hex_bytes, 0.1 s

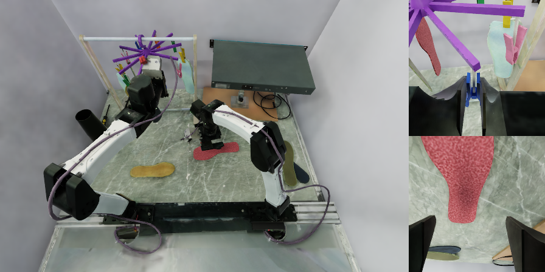R 67 769 448, -2 100 3, -26 -4 96, 85. L -157 503 565, 9 4 99, 100 0 -9, 14. Camera 856, 2 85 52, 100 -2 0

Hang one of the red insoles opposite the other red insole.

7FF7FD8068057FC7FC000804800801800800800FFF
